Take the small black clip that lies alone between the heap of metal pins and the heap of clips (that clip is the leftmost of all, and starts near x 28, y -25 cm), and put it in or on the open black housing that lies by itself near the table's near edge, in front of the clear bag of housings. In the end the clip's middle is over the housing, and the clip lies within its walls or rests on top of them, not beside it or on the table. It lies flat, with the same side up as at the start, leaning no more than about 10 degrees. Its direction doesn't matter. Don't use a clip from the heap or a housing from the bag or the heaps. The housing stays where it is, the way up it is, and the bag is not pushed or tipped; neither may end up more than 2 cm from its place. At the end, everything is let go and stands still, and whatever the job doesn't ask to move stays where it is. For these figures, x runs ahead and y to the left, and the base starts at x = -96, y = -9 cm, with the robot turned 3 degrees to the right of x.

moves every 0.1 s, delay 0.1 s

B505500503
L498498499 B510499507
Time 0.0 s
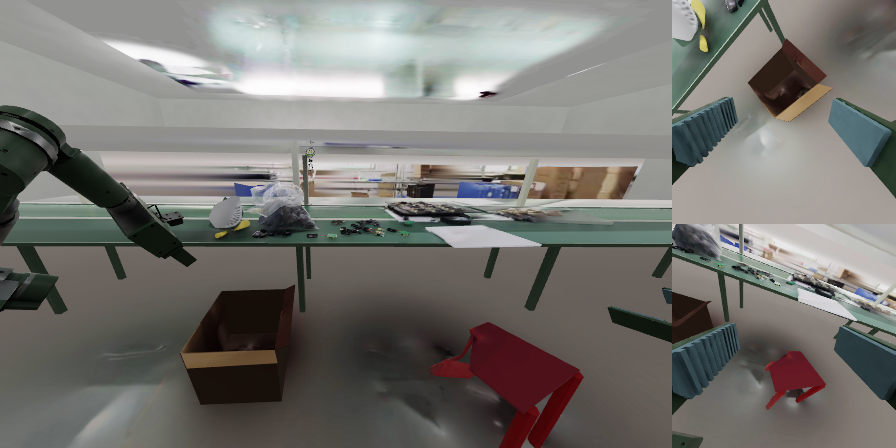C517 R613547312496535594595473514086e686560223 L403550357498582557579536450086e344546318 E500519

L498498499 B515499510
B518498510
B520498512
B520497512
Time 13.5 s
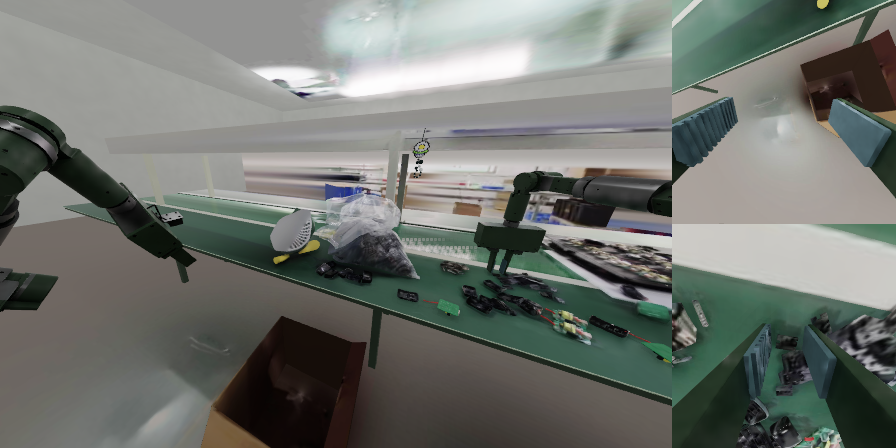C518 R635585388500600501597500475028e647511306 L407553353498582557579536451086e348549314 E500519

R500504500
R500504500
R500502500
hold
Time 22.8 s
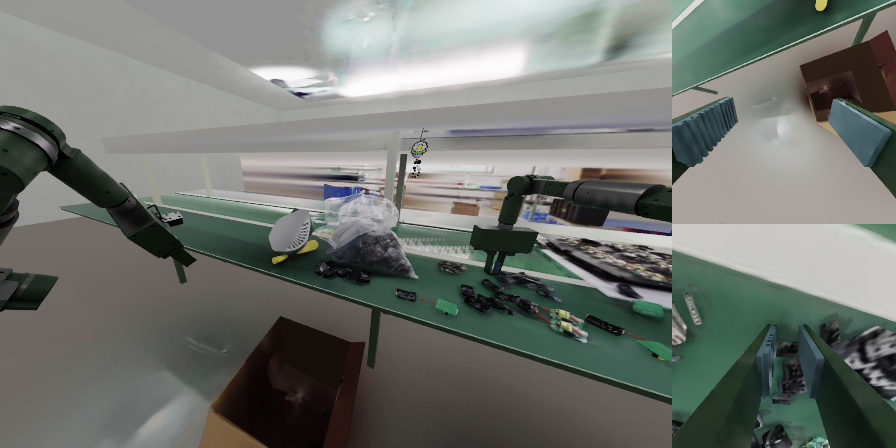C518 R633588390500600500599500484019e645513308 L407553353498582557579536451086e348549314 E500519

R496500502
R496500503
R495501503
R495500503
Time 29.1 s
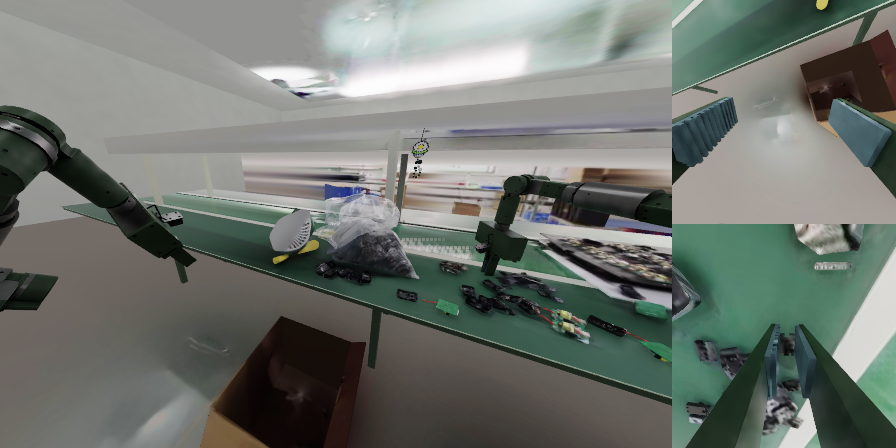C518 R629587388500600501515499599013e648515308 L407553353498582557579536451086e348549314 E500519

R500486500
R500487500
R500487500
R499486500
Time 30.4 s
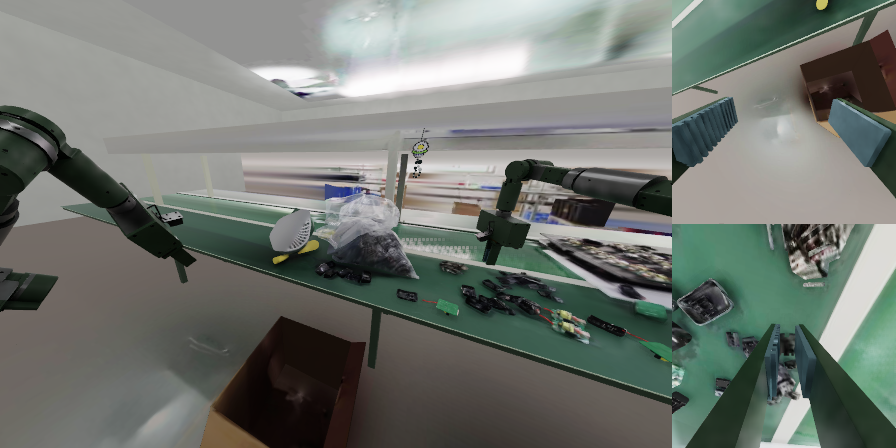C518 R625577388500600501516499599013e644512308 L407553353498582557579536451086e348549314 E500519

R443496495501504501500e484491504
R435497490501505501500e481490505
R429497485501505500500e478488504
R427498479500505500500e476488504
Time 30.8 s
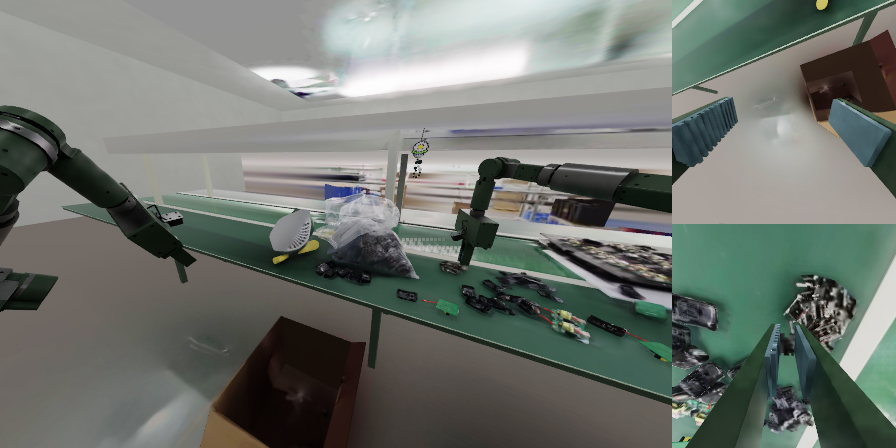C518 R601576385499600502524498597013e638508309 L407553353498582557579536451086e348549314 E500519

R428500473500505500500e476488504
R432502469500505500500e476488502
R437503466499504500500e477489502
R445504466499504500500e478490501
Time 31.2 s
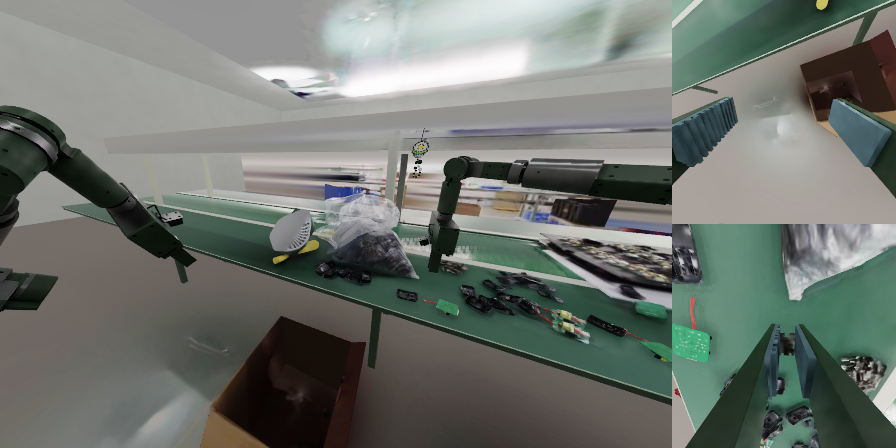C518 R571577373499600502533499595013e628503310 L407553353498582557579536451086e348549314 E500519

R455504467499504499500e481491500
R465504471499504499500e484493500
R474504478499503499500e488495500
R485502487e493497500
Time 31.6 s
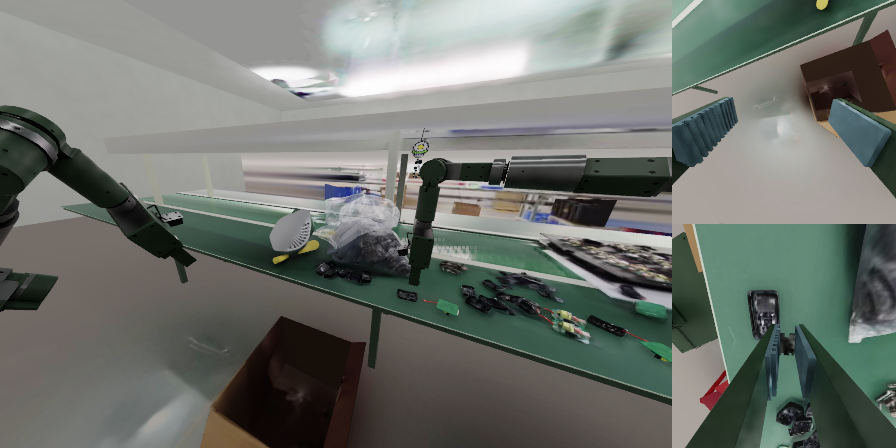C518 R554578360500600500539500592013e621500311 L407553353498582557579536451086e348549314 E500519

R495501495e498499499
hold
hold
hold
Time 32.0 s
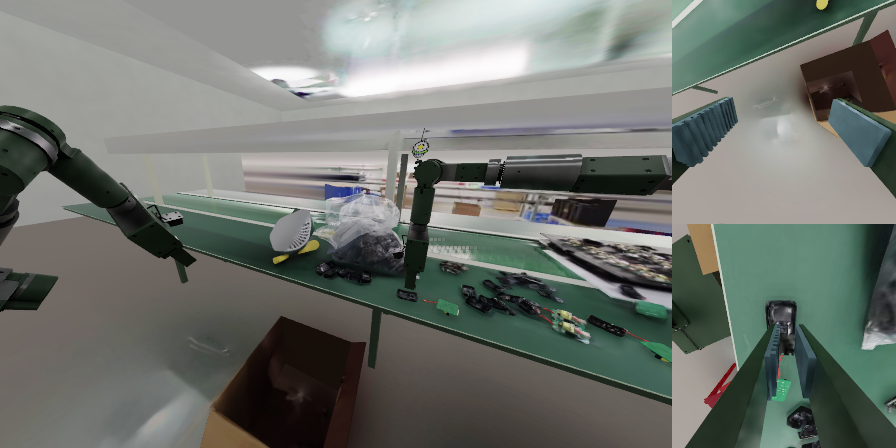C518 R551579358500600500539500592013e619499311 L407553353498582557579536451086e348549314 E500519

hold
R498502499
R496504499
R496505499500499500500
R497504500
R498503500
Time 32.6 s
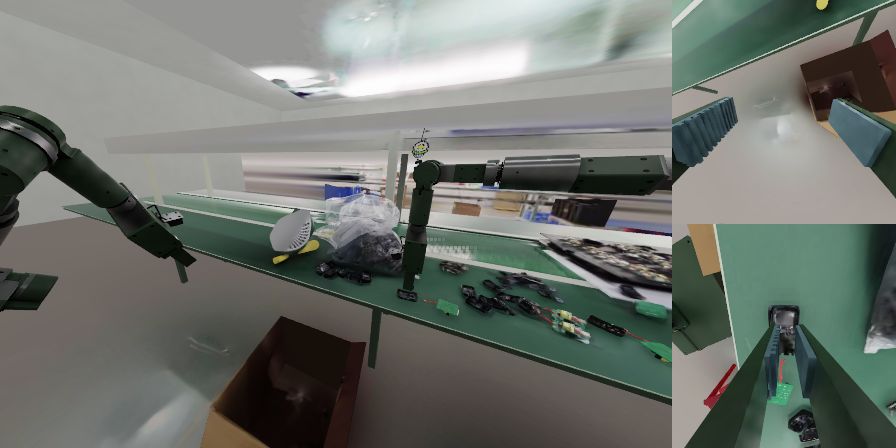C518 R550579357500600501539499592013e618499311 L407553353498582557579536451086e348549314 E500519

R498503500
R498503500
R498504500500499500500
R498504500
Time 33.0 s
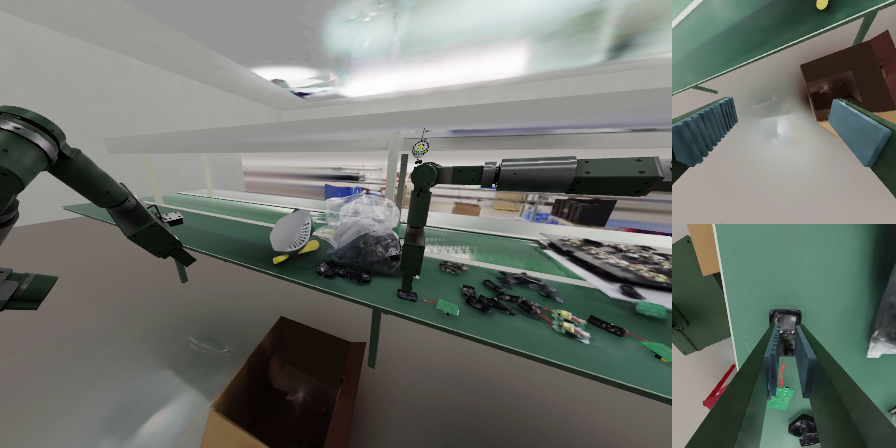C518 R549581357500600501538499592013e618500311 L407553353498582557579536451086e348549314 E500519

R498504499
R498503499
R499503500
R499504500
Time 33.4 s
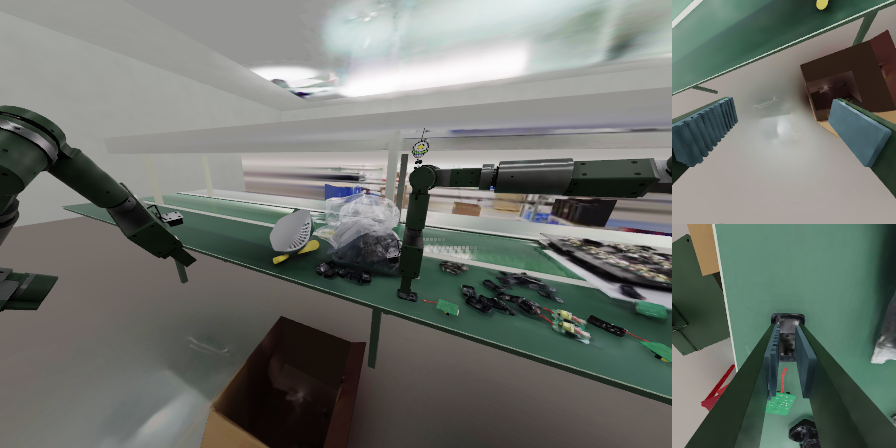C518 R548582357500600501537499593013e617500312 L407553353498582557579536451086e348549314 E500519

R499504500
R500504500
R500504500
R500503500
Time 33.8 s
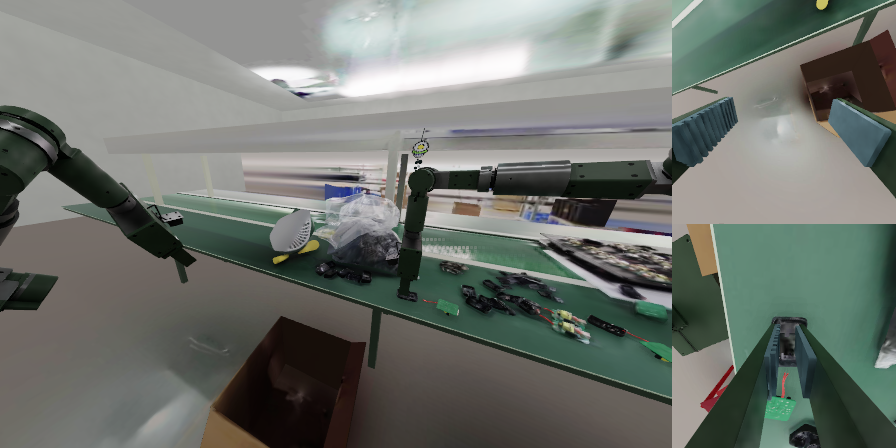C518 R548583357500600501537499593013e617500312 L407553353498582557579536451086e348549314 E500519

hold
hold
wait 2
R500500500500499500514
R500500500500499500512
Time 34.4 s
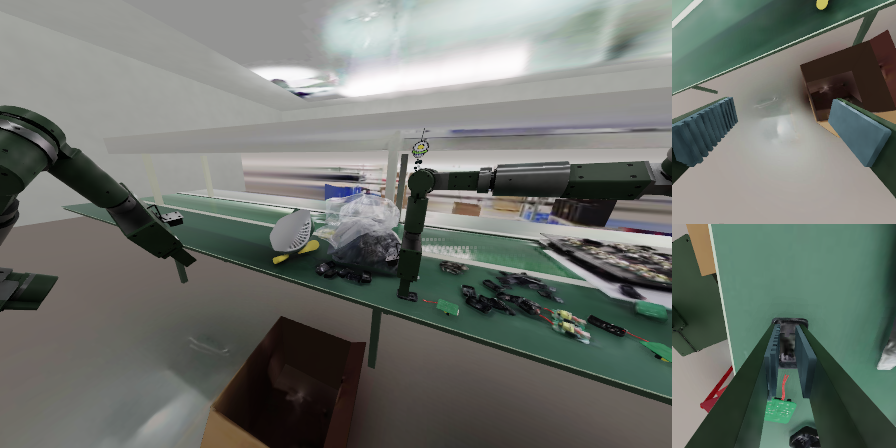C518 R548584357500600501537499593017e617501313 L407553353498582557579536451086e348549314 E500519

hold
hold
hold
hold
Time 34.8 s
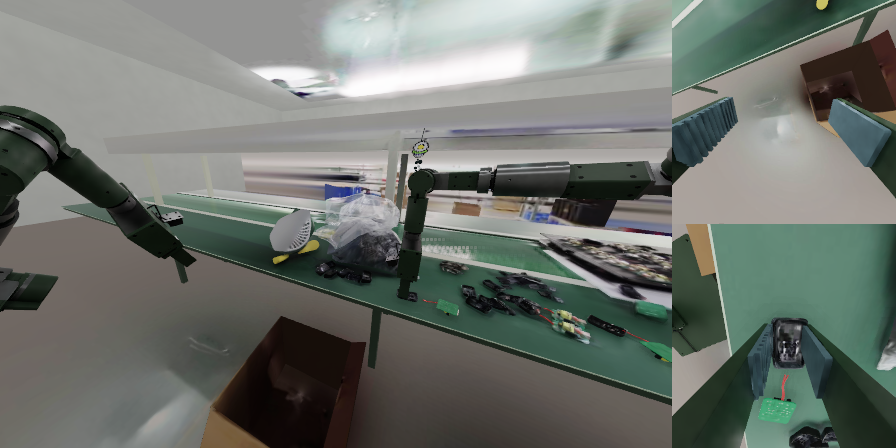C518 R548584357500600501537499593025e617501313 L407553353498582557579536451086e348549314 E500519

R500494500500500500535
R500489500500500500535
R500487500500500500520
R500487500
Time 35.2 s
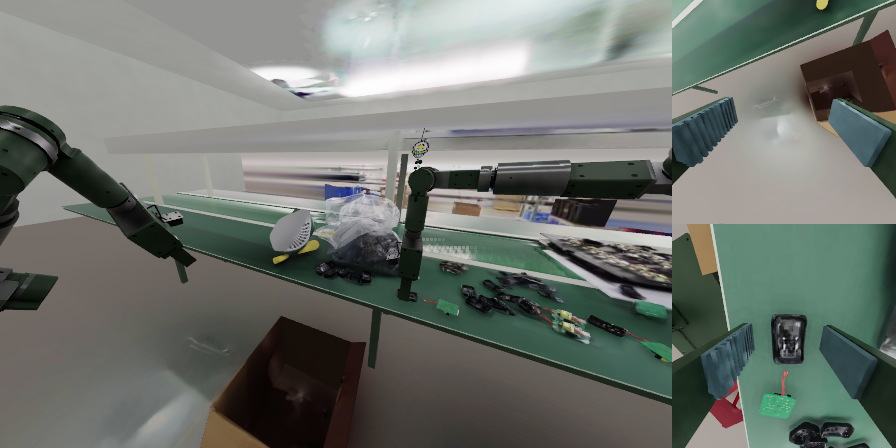C518 R548582357500600500537500593060e617500312 L407553353498582557579536451086e348549314 E500519

R500487500
R500487500
R499486500
R500486500
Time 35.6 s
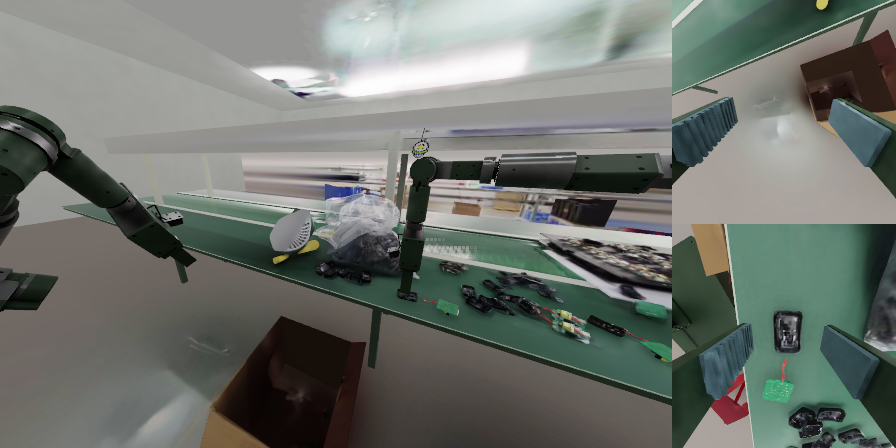C518 R548577357500600500537500593060e616498311 L407553353498582557579536451086e348549314 E500519

R500487500
R499487500
R499492500
R500498500
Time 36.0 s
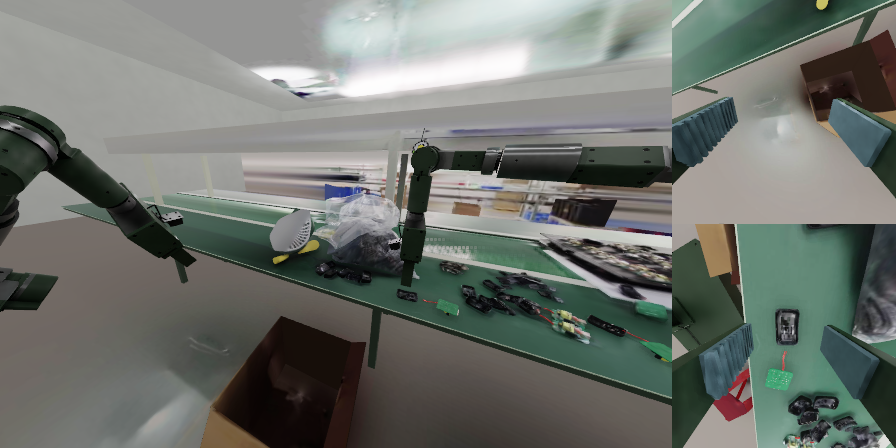C518 R548572357500600500537500593060e616497310 L407553353498582557579536451086e348549314 E500519

hold
hold
hold
hold
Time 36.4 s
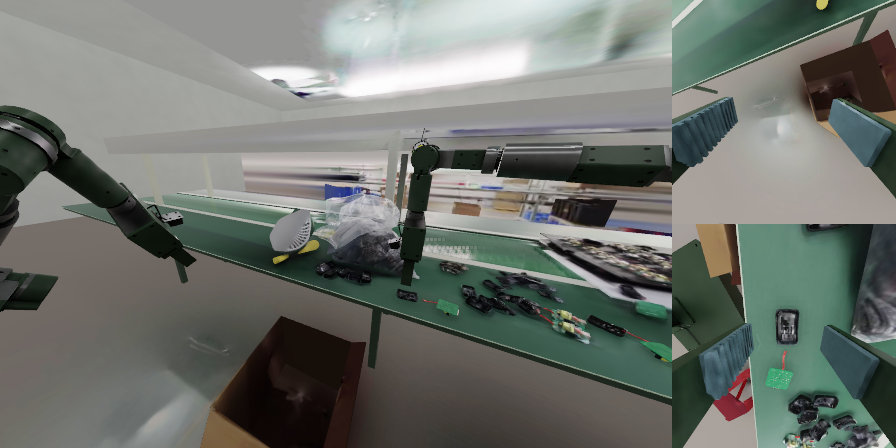C518 R548571357500600500537500593060e616497310 L407553353498582557579536451086e348549314 E500519

hold
hold
hold
hold
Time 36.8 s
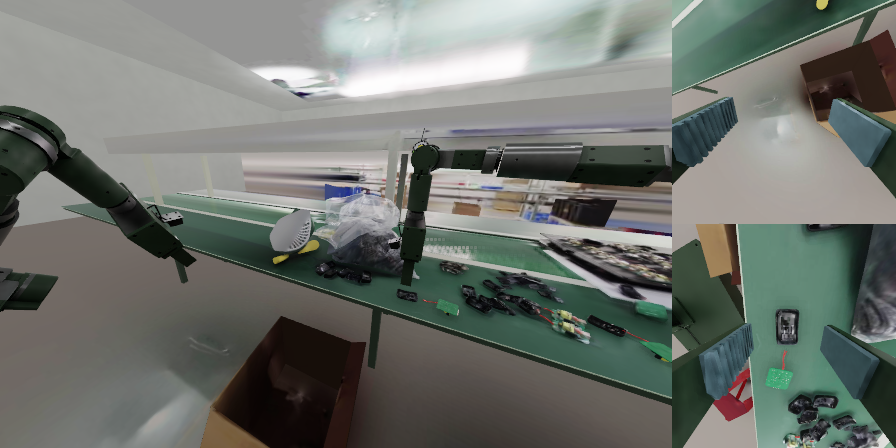C518 R548571357500600500537500593060e616497310 L407553353498582557579536451086e348549314 E500519

hold
hold
hold
hold
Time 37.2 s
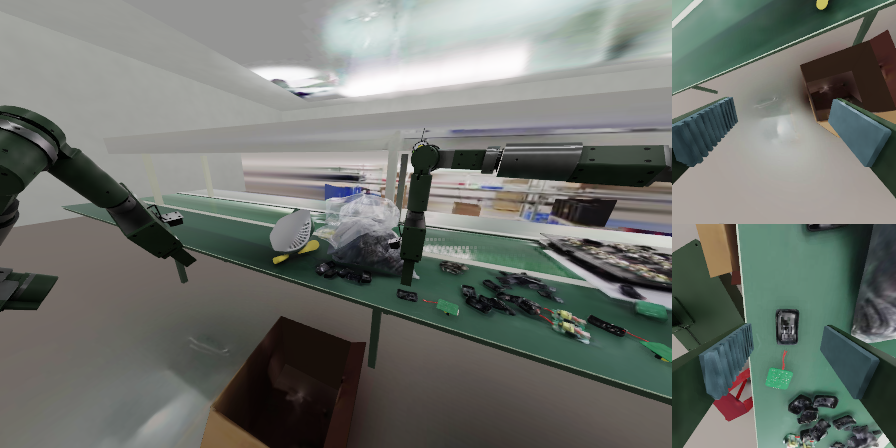C518 R548571357500600500537500593060e616497310 L407553353498582557579536451086e348549314 E500519

done
